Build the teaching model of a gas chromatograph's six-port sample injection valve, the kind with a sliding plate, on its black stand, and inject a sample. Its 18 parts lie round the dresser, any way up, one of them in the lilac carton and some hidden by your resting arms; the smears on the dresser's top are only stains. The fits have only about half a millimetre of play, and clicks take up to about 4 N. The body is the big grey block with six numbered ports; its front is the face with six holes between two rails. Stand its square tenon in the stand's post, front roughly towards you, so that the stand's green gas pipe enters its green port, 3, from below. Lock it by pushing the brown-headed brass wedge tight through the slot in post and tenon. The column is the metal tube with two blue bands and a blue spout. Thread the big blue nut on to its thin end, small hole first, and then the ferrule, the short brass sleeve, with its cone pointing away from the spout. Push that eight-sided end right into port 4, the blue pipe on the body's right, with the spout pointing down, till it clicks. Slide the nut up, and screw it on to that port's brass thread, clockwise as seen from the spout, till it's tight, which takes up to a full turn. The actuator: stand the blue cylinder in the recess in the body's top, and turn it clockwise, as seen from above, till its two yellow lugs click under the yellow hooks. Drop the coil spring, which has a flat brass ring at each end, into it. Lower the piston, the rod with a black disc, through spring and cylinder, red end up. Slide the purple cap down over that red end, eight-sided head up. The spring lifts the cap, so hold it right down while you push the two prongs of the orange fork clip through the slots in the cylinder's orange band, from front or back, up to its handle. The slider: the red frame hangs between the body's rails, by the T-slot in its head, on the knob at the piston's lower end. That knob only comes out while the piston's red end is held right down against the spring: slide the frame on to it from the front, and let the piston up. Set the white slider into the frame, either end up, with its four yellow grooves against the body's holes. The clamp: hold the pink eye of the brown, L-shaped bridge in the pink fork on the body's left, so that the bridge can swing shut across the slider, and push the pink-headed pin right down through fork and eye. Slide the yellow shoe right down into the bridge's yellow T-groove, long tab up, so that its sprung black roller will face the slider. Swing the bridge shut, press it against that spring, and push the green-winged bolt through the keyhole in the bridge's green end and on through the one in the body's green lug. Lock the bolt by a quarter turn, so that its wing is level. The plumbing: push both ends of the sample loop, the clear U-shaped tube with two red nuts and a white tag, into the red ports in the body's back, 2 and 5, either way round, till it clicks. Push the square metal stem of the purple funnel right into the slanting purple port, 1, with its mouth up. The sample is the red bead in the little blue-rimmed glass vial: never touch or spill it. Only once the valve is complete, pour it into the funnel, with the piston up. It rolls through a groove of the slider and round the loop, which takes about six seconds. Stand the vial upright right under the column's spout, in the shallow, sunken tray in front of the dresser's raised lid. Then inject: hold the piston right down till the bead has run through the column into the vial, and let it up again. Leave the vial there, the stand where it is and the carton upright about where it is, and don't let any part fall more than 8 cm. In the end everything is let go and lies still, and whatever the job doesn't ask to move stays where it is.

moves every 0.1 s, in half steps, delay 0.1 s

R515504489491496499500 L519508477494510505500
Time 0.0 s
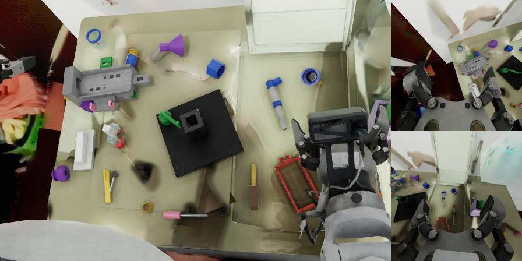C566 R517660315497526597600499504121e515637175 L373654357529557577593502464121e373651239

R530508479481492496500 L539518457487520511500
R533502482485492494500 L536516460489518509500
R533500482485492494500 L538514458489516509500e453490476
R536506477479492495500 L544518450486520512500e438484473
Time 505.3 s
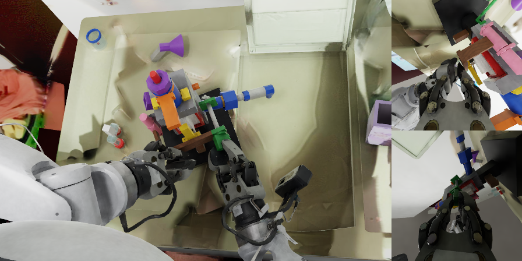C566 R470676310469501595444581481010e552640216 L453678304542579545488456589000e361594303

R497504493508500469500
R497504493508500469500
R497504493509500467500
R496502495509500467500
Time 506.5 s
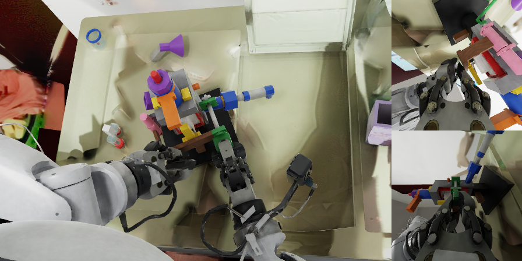C566 R470676310471502596502600498010e550640212 L453678304542579545488456589000e361594303

R496502495
R496502495
R496502495
R496502495
R498502496
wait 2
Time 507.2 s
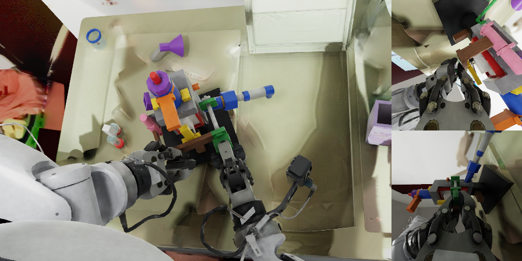C566 R470677310471503596502600498011e550640212 L453678304542579545488456589000e361594303

hold
R498500499500500500514
R498500499500500500512
R502500501501500498507
R503502502
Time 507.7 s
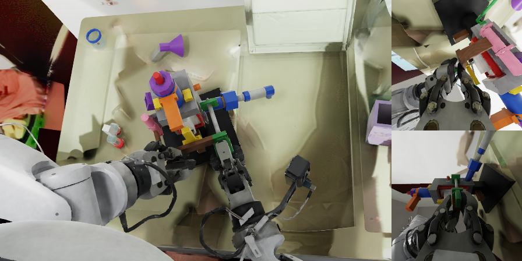C566 R469676309470503595501600498022e550640212 L453678304542579545488456589000e361594303

R506502502
R506502502
R505502504
R506502505499504502500
R510502490
R514502478
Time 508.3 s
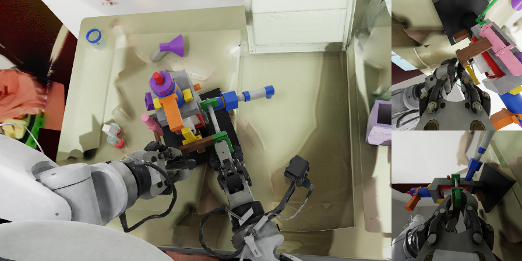C566 R469676309470502595501600498022e550640212 L453678304542579545488456589000e361594303

R513502475
R513502482
R511502485
R511502485
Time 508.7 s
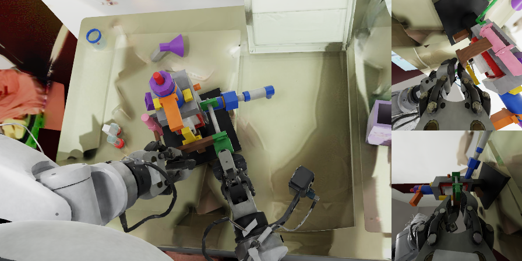C566 R470676305470503595501600498022e552638210 L453678304542579545488456589000e361594303

R511502485
R511502488
R510502490
R509502494
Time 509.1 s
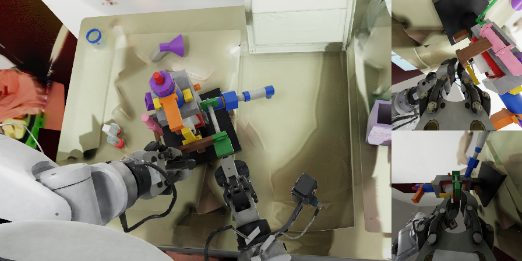C566 R471676302470503595501600498022e553637209 L453678304542579545488456589000e361594303

R507502497
R506502502
R506502502
R506502502
R506502502
R506502502
R504502501
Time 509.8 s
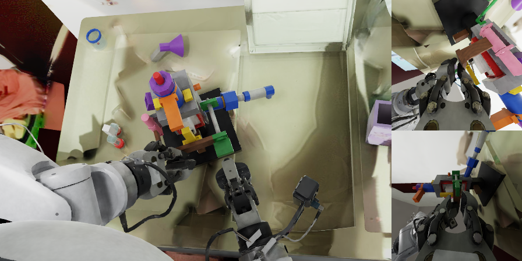C566 R472676301470503595501600497022e553637208 L453678304542579545488456589000e361594303

hold
hold
hold
L481488499503516502539
L461476496505530506539
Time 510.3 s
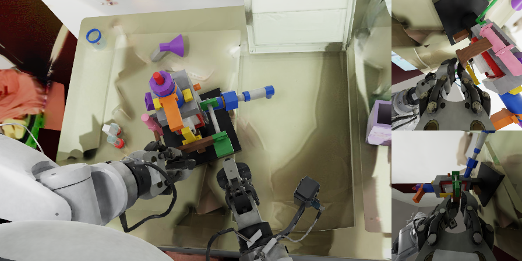C566 R472676301471503596501600497022e553637208 L453677304543579544490455589005e359592302

L446470506506532509529
L444466519509534509511
L447466516507536507500
L446468513507534507500e427450444
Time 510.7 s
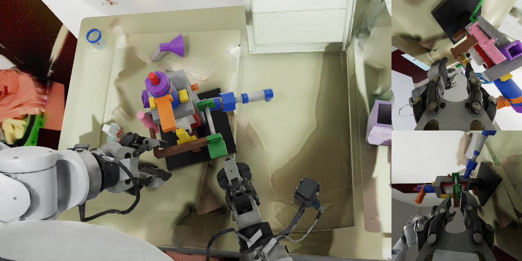C566 R472676301471503596501600497022e553637208 L443672304549580535516452586038e346581296

L448468514509534509500e430460440
L449470512507534507500
L450472518511532508500
L448474524513532509500
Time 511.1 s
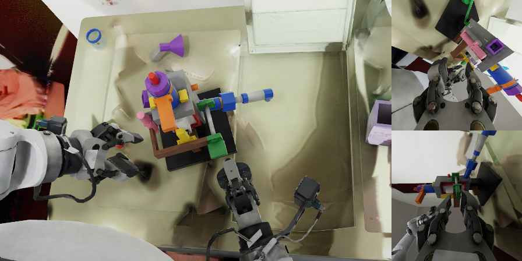C566 R472676301471503596501600497022e553637208 L433666306552582525542450576038e333572285

L450480525517530510500
L449482532520528510500
L453488528522528511500
L453488535525526510500
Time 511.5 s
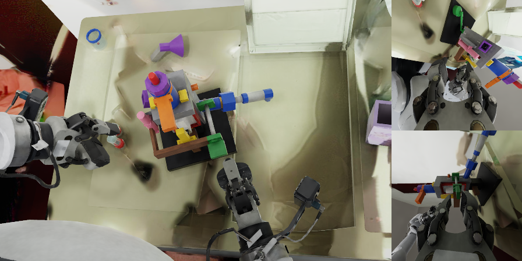C566 R472676301471503596501600497022e553637208 L423662311552582523562445556038e326569275

L455492532525524510500e472514453
L455492534526524509500e474518451
L456492530524526508500
L452494532525524510500
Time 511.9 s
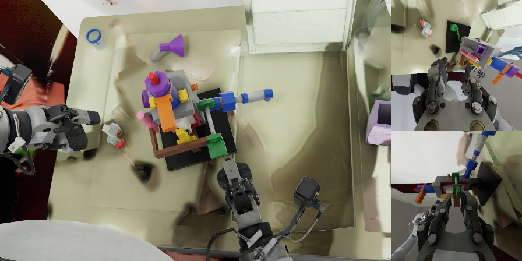C566 R472676301471503596501600497022e553637208 L414660317551581529575442531038e320571265

L455496532525522510500
L458496531526524512500
L462504525528520513500
L469512519529518511500
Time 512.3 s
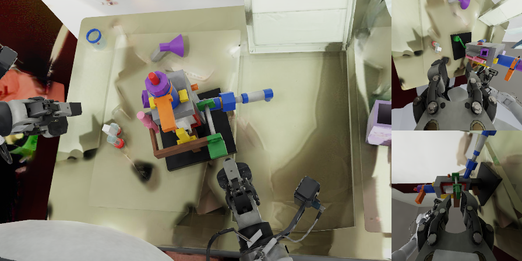C566 R472676301471503596501600497022e553637208 L405660323550579535583445505038e317573258

L480524508531514512500
L485534504532508513500
L499546487532504511500
L504554478532502513500e512504541
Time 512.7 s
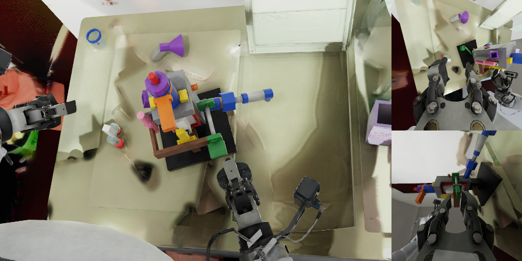C566 R472676301471503596501600497022e553637208 L401664327546572552588454486038e317576256

L507560470529502514500e523510564
L510560473531502512500
L509562474531502512500
L510564473529502514500
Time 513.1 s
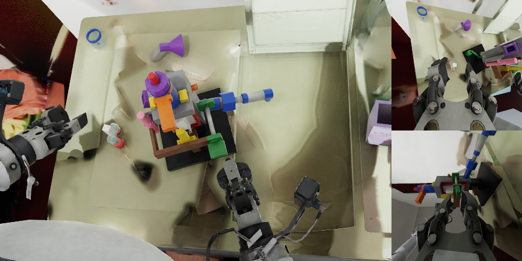C566 R472676301471503596501600497022e553637208 L402673325540560570592468476038e322579269

L509564474531500515500
L510562475532500513500
L508542479515502506500e523564512
L507538480513502507500e517556500
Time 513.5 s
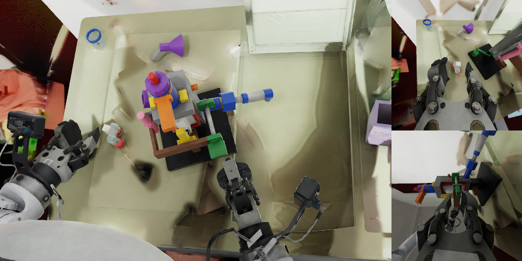C566 R472676301471503596501600497022e553637208 L403683322534545582594483470038e331594281

L501532491521498508500
L506540485519500508500
L503526490509500504500
L503520492508500503500
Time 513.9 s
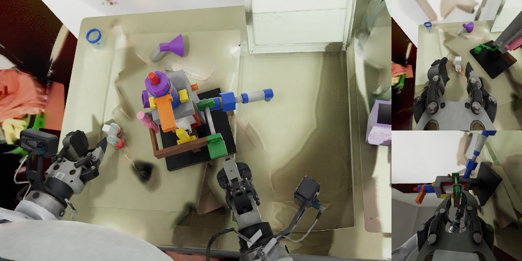C566 R472676301471503596501600497022e553637208 L403689320532536587595492468038e335605281

L502516497512500504500e504536481
L503518492511500505500e502538477
L499520492509498504500
L502516494509500501500
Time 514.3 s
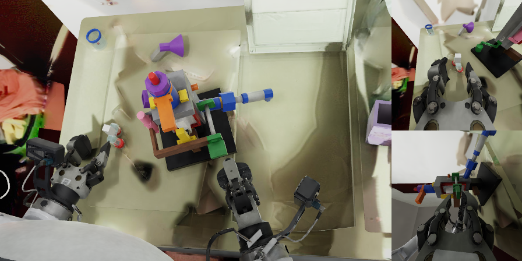C566 R472676301471503596501600497022e553637208 L404692320531530590595497468038e336612278

L504516495508500503500
L502514497508500503500e500528476
L502510497e495520476
L495506496
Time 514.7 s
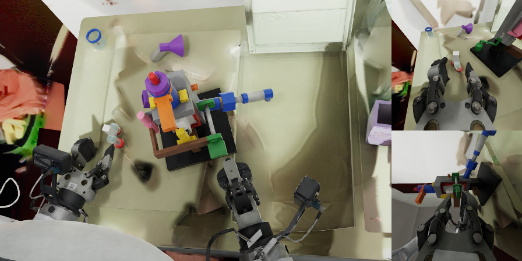C566 R472676301471503596501600497022e553637208 L404694319531525592595500468038e338616276

hold
hold
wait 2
L505504511
L509508521
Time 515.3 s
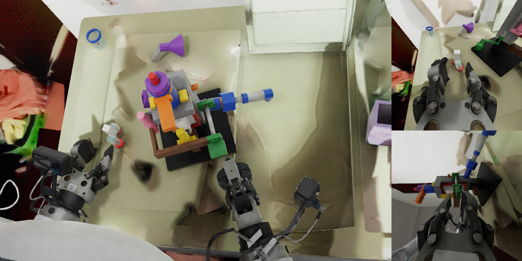C566 R472676301471503596501600497022e553637208 L404695319531525592595501468038e337617275

L510506527
L505502516e499506492
L503502512e494506488
L499504512
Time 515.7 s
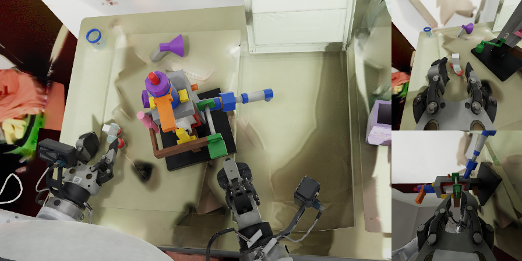C566 R472676301471503596501600497022e553637208 L406696323531525592595500468038e338618275

L503504517
L505504516
L505502516
L503502512
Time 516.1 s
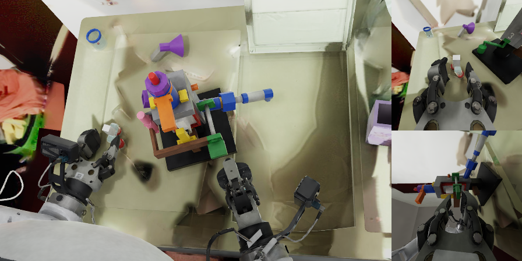C566 R472676301471503596501600497022e553637208 L406697325531525592595501468038e338618275

L503502507
L502500504e496502492
Le496502492
hold
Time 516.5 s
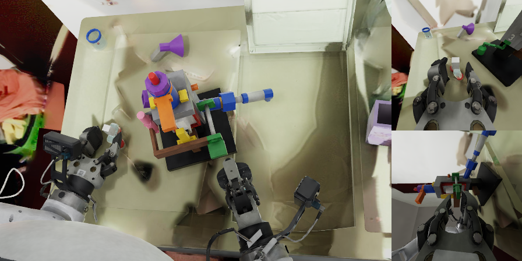C566 R472676301471503596501600497022e553637208 L407697326531525592595501468038e339619275

hold
hold
L497502500500500500462
L499502502500500500462
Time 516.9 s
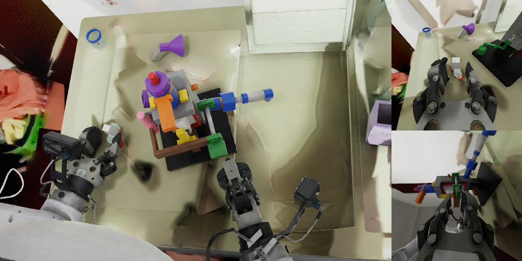C566 R472676301471503596501600497022e553637208 L407697326531525592595501468032e338619275

L500500500500500500475
L498502499499500502484
L498502499499500502484
L498502499498500499484
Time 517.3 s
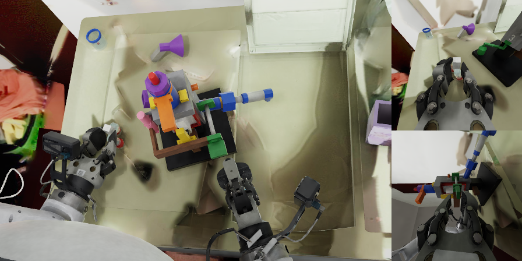C566 R472676301471503596501600497022e553637208 L407697327531525592595501468017e338619275

hold
hold
hold
hold
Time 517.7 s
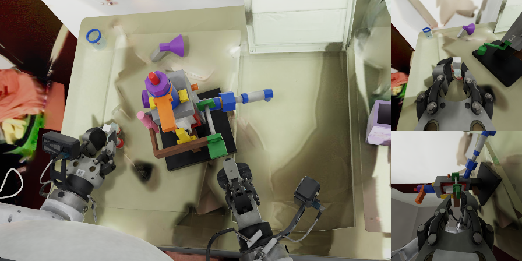C566 R472676301471503596501600497022e554636208 L407697327531525592595500468017e338618275

R501488498496492499500 L502472504497502498490
R502476497492486501500 L507444507494504495490
R504470498493484503500 L509430514496504495490
R504468501492482501500 L520444527489508487490
R504464501489478502500 L529456536481514479490
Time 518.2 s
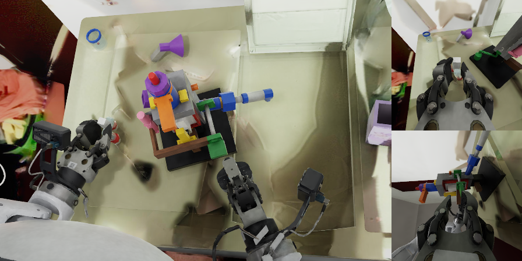C566 R472673300462508592500600491022e559631210 L408689328535530589594495465017e333610276

R504458505490476503500 L532454545480516476490
R504460508490478503500 L530454547482516477490
R502468521489478505500 L529456546481516479490e480462493
R498472533490478507500 L528458543481516479490e483468490
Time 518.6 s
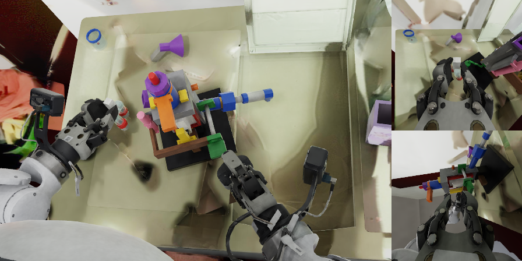C566 R472666301447515583499598482022e567621214 L415682335550537578586472458017e330600277

R500474544491480509500 L527460542480514476490
R498476548491480509500 L528468540479512478490
R497482555490480507500 L525474538481512479490
R494482560490480510500 L527476532479514478490
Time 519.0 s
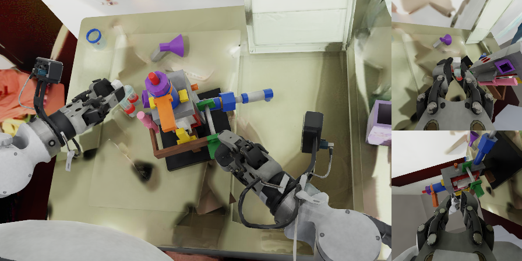C566 R471663309433518572496596472022e570617220 L421676341565540565575451456017e328595277

R492482566492482511500 L526484529479514478490
R492484569492482511500 L527486527479512478490
R491484570491482513500 L528492523478512479490
R490484572491482513500 L528490523478512479490
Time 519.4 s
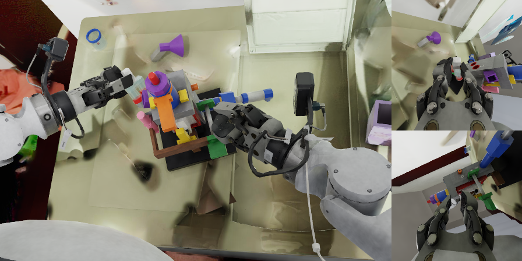C566 R470661320422518560493593463022e568621227 L427674345578538550560431459016e330595280

R488482571491482513500 L526490522478512476490
R488482571491482513500 L526490522478512476490
R488484571491482513500 L526496522476514478490
R488484571489482512500 L528496520476514478490e534532522
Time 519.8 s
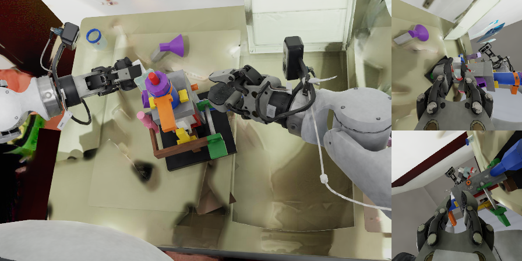C566 R468659333413516547491588454022e561627238 L432672348588532535543415469016e336598285

R487484569489480512500 L528498520478512479490e536538519
R487484569491480513500 L527498517478512476490
R486486564489482512500 L526502512478512479490
R486488557490486510500 L522506511480510483490
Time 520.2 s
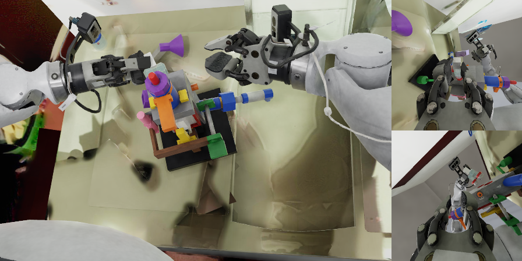C566 R466657345406511532491583445022e553630253 L438671350595521521525405481016e343605289

R487490545494490508500 L517506507486508485490
R491496523498494503500 L518512503486510485490
R495498506 L518516498483512483490
L517514500487508488490e546552494
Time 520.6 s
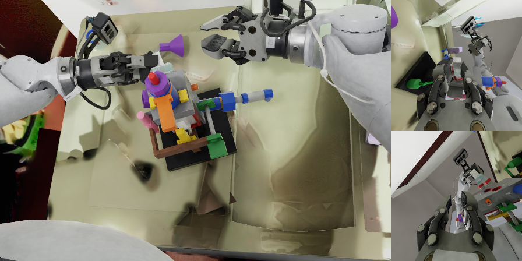C566 R465655352404508526491581441022e546629263 L441673350599512510513401492016e352612292

L512512501490504490490e534542490
L510506500491504489490
L511510498491504491490
L511510498493504493490
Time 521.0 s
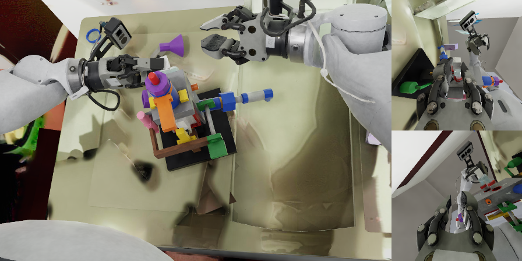C566 R464655352404508526491581441022e546629263 L444675349600505504505400499016e361620291

L510510497491504491490
L508508499494502495490
L504504501
hold
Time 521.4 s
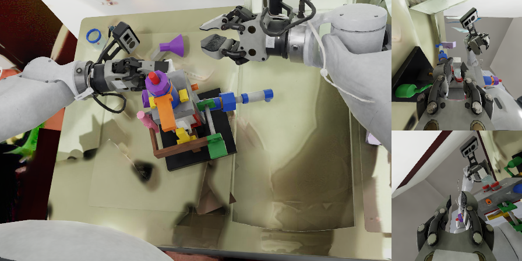C566 R464655352404508525491581441022e546629264 L445676348600501501501400504016e368624291

Le507506497
Le507506497
hold
hold
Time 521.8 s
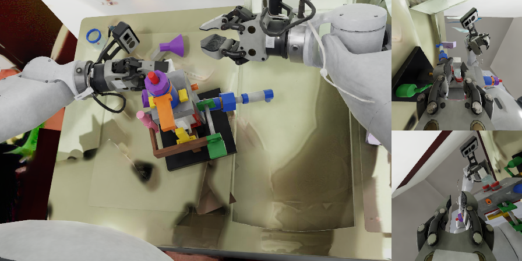C566 R464655352404508525491581441022e546629264 L445677348600501501501400504016e368625290

hold
L502500504500504500490
L504500505499510502490
L504500505499506502490
L502500501
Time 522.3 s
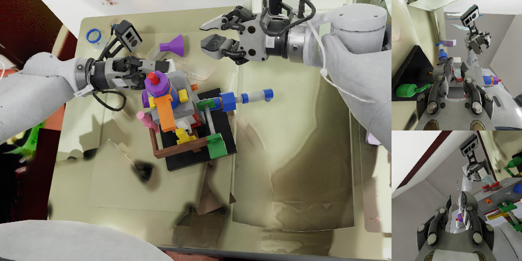C566 R464655352404508525491581441022e546629264 L446677348600501497501400505016e372625291

L501498498
L501498496
L500500497
L498502496
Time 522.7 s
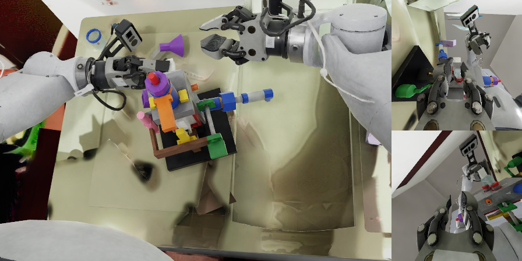C566 R464655352404508525491581441022e546629264 L446676348600501498501400505016e372625291

L500502497
L503504500
L503502500
L504498498
L504498495
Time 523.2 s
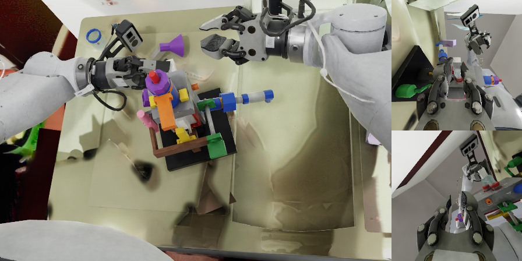C566 R464655352404508525491581441022e546629264 L446677348600501498502400505016e372625291

L501500491
L501500491
L502500494
L504500495
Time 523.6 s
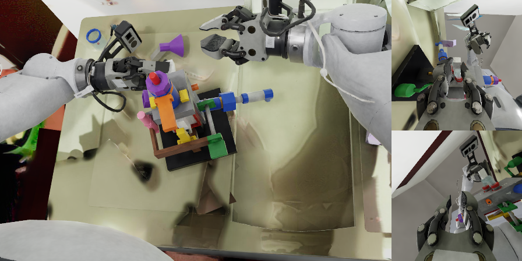C566 R464655352404508525491581441022e546629264 L446676348600502498502400505016e369625291

L504500495
L504500495
L504500495
L504500495
L502500497
L502500497
L502500497
L502500497
L502500497
L502500497
L503500492
L505500486
L505500484
L500500490
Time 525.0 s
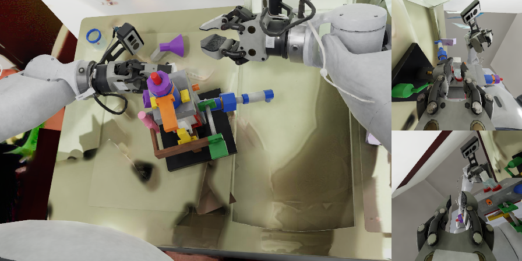C566 R464655352404508525491581441022e546629264 L447676346600502497502400504016e368624291

L500500493
L500502493
L501502496
L501502496
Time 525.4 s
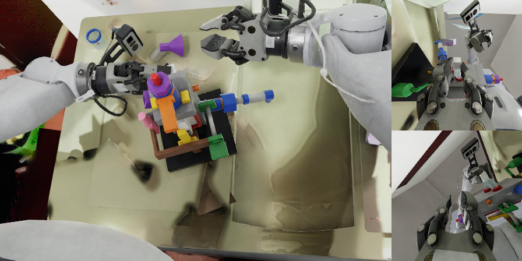C566 R464655352404508525491581441022e546629264 L447676345600502498502400504016e366624290

L501502496
L501502496
L501502496
L501502496
L501502496
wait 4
L501500496500502500514
L501500496500502500512
L500502497500500500509
L496500509
L492500511
